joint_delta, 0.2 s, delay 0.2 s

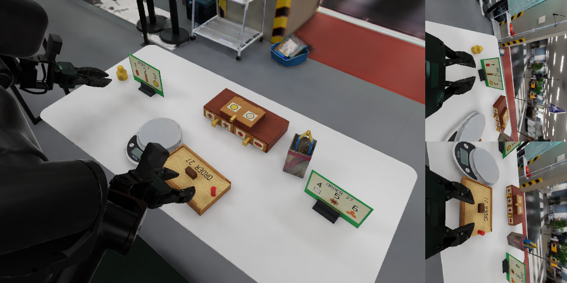R joints 37 -5 23 -141 -11 45 -33, 321 -111 64, 77 -4 -64, -7 -100 -2, 59. L joints 34 49 17 -114 44 17 -11, 445 383 106, 84 -27 -47, -31 -95 0, 29. Camera 5 -475 805, 50 41 -76, 64 -77 0

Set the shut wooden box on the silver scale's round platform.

R446530537501475573420501 L500500500500500500500501
